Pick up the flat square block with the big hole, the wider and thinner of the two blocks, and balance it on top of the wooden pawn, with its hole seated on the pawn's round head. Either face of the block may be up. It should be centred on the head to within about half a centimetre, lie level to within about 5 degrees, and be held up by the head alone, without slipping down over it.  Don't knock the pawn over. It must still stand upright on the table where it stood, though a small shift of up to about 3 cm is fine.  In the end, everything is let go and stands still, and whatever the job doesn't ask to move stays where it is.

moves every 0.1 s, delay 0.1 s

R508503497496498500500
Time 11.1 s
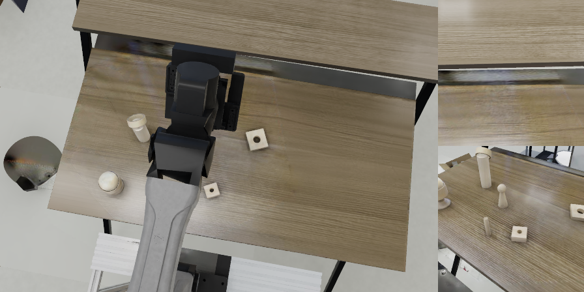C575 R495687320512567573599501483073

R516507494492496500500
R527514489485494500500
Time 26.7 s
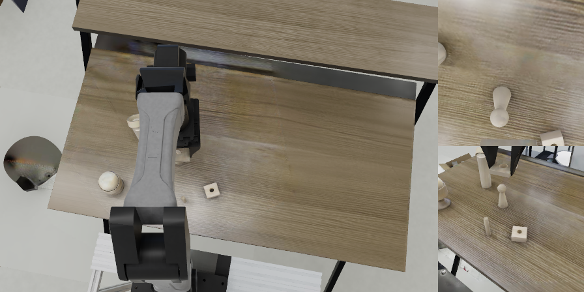C575 R479717301500600498600501505039

R493514506
R497519506
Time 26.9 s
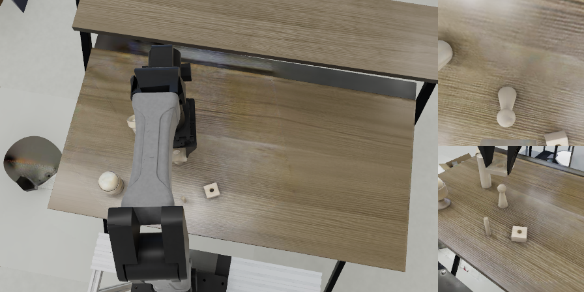C575 R478717301500600498600501506039

R499522505
R499523505
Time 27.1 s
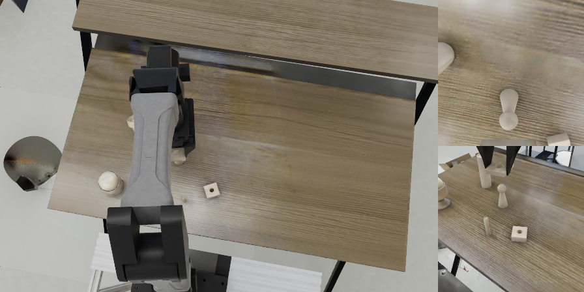C575 R477718301500600499600501506039

R499522505
R499521506
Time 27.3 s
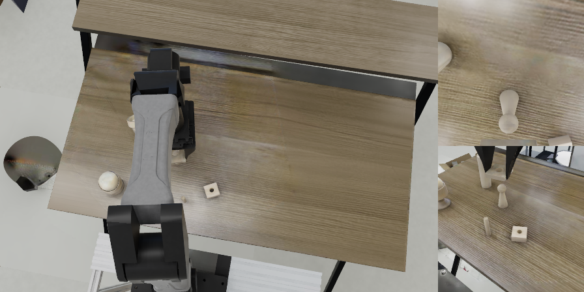C575 R477720301500600499600501505039

R500522506
R500522506
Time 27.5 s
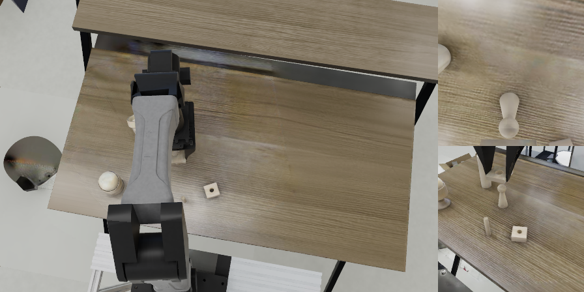C575 R477721301500600499600501505039

R500520505
R500517505
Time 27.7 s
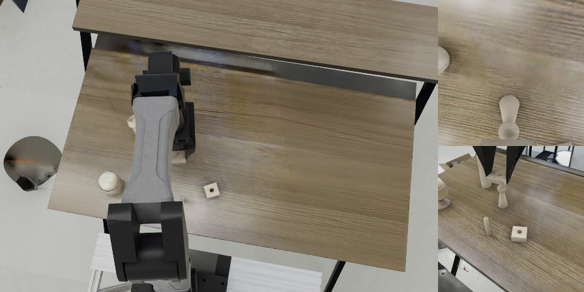C575 R477722301500600500600500505039

R500515504
R500514504
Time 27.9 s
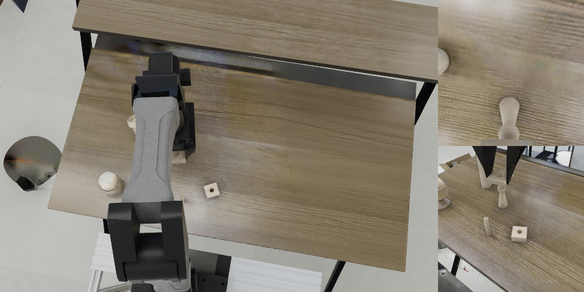C575 R477723302500600500600500505039

R500514503
R500514503
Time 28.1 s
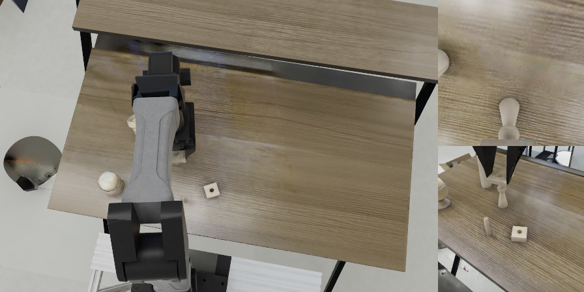C575 R477723302500600500600500505039

R500513502
R500508502
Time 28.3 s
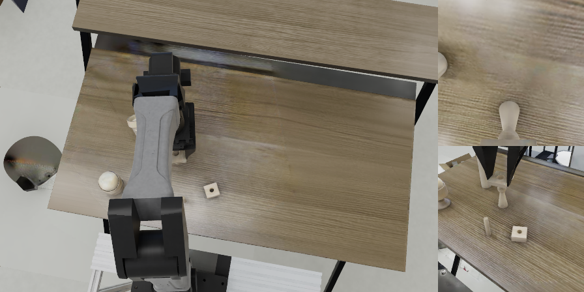C575 R477725302500600499600500505039

R500503502
hold
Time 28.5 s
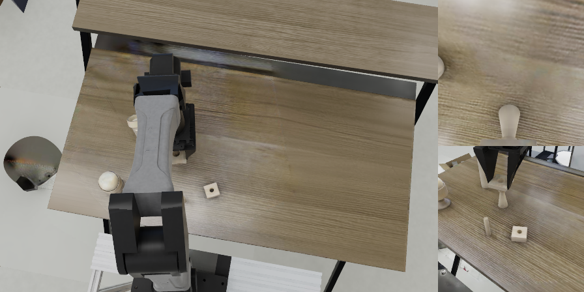C575 R477726302500600499600501505039

hold
hold
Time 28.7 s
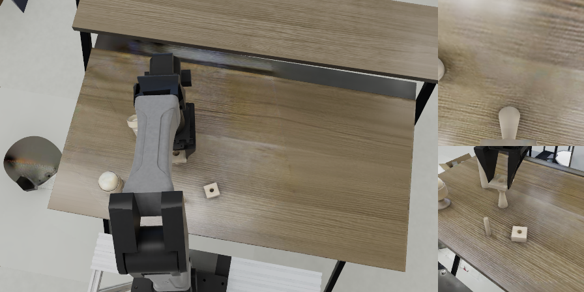C575 R477726303500600499600500505039

hold
R500501499
R500502499
R500504499
R500506499
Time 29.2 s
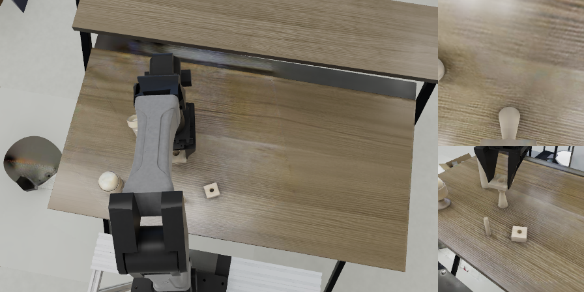C575 R477726303500600499600500505039

R500507499
R500507499
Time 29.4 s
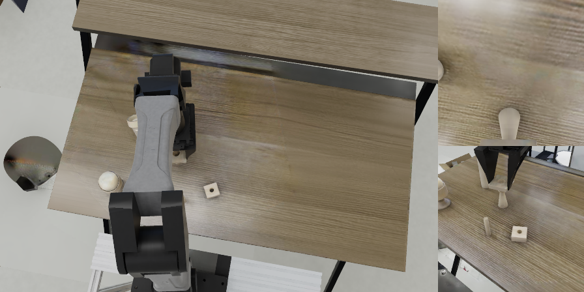C575 R477727303500600499600500505039

R500505499
R500503500
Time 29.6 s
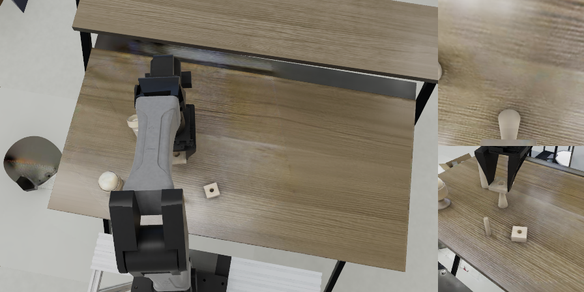C575 R477728302500600499600501505039

R500503500
R500503500
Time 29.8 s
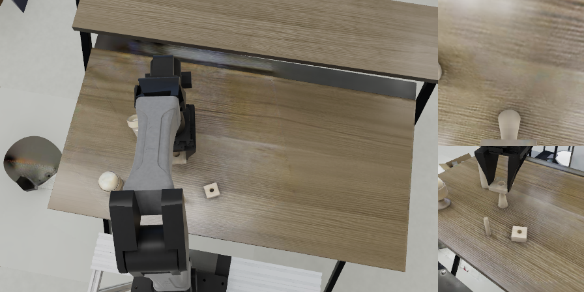C575 R477728302500600499600501505039

R500503499
R500502500
R500502500
R501502500
R501502499
R500502500
R500502499
R500502499
R500502499
R500502499499500500521
R500502500499500500521
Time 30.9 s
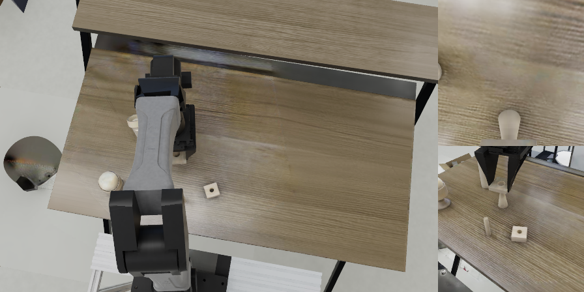C575 R477728302500600499600500505041

R501502500500500500517
hold
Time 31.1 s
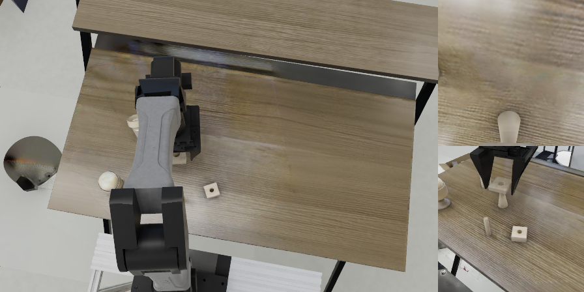C575 R477730302500600498600500505062

R500496501
R500495501
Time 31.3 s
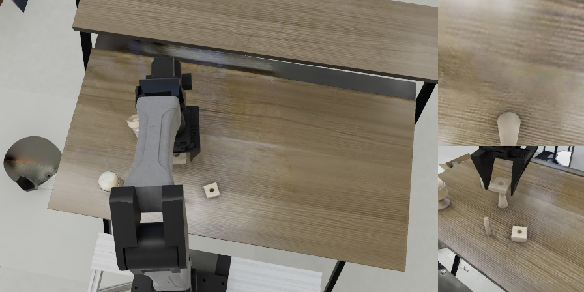C575 R477730302500600498600500505060

R501496500
R500487500
R500478500
R501463496
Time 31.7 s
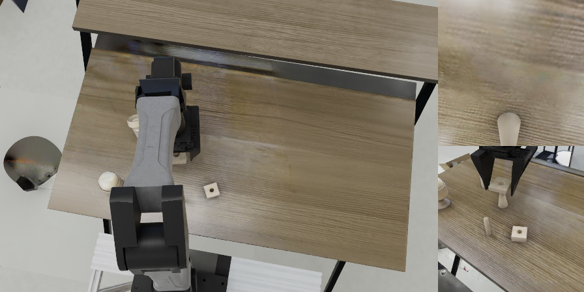C575 R477730302500600498600500505060

R501450493
R501450486
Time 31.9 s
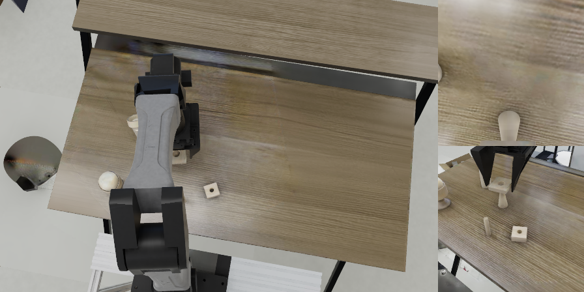C575 R477726303500600499600500505060

R501456479
R501471479497500500500
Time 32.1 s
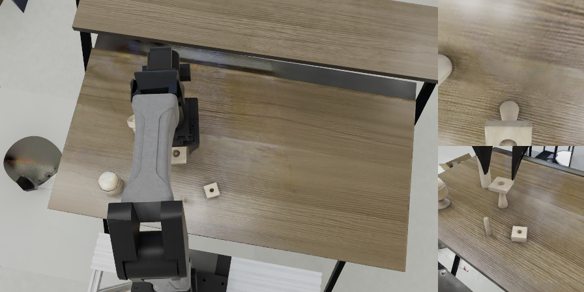C575 R477720303500600502600500505060

R501481484496500500500
R501487490
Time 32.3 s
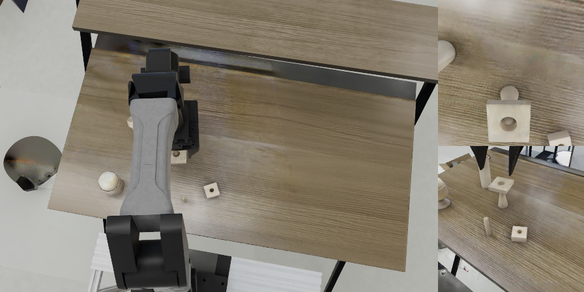C575 R477717300500600500600500505060

R501488495
R501489496
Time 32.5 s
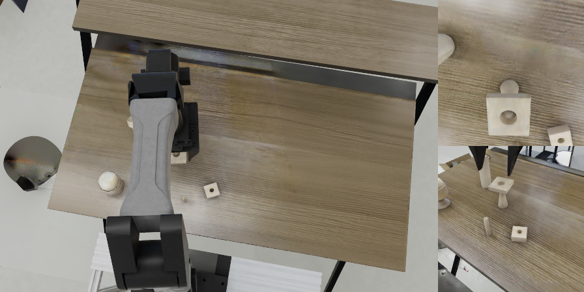C575 R477716299500600499600500505060

R500489497
R500491497
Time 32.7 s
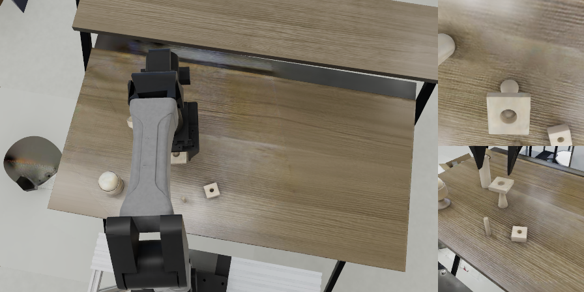C575 R477715299500600499600500505060

R500494497
R501496498
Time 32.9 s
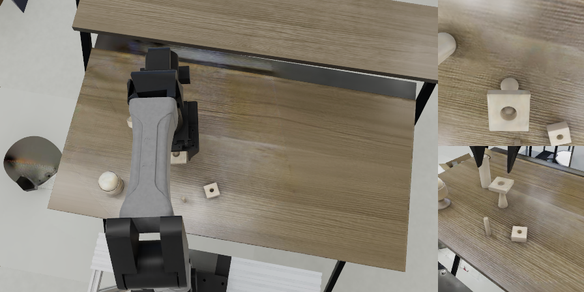C575 R477714299500600498600500505060

R500497500
R500499501
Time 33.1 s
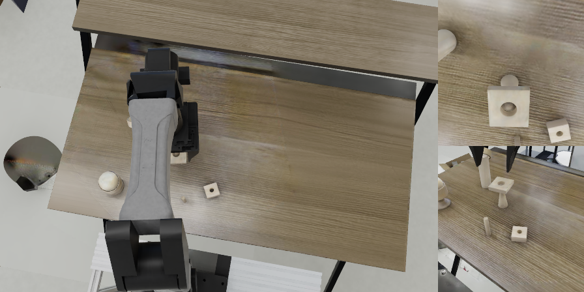C575 R477714298500600498600500505060

hold
hold
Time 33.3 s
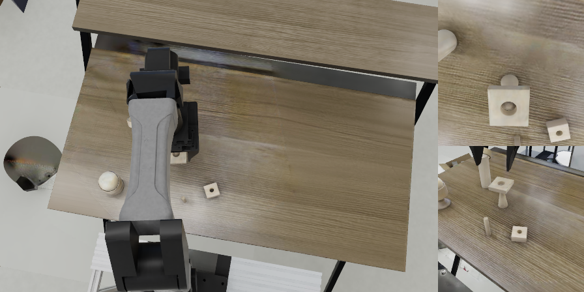C575 R477713298500600498600500505060

hold
hold
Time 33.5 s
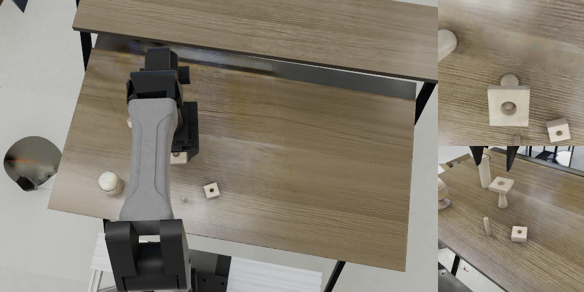C575 R477713298500600498600500505060

hold
hold
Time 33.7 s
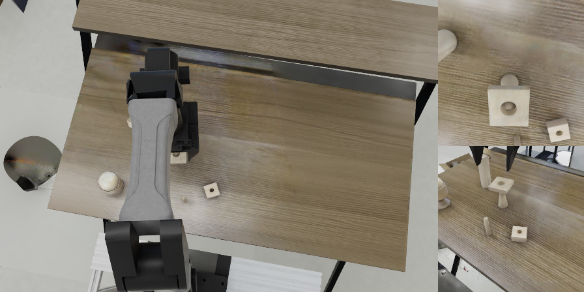C575 R477713298500600499600500505060

hold
hold
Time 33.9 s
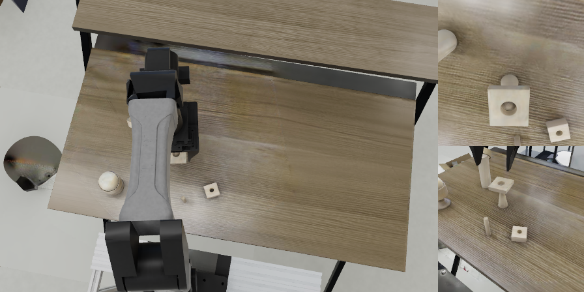C575 R477713298500600499600500505060

hold
hold
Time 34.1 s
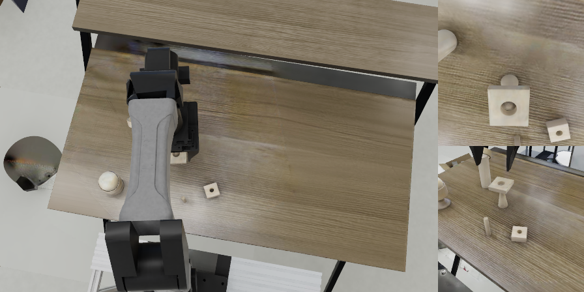C575 R477713298500600499600500505060

hold
hold
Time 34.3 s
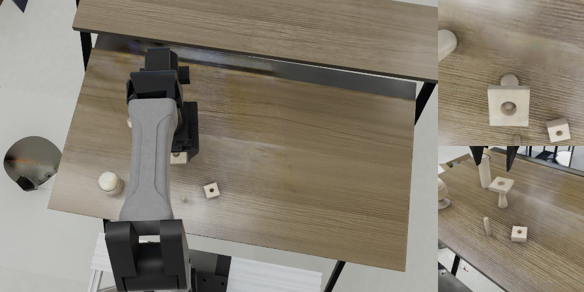C575 R477713298500600499600500505060

done
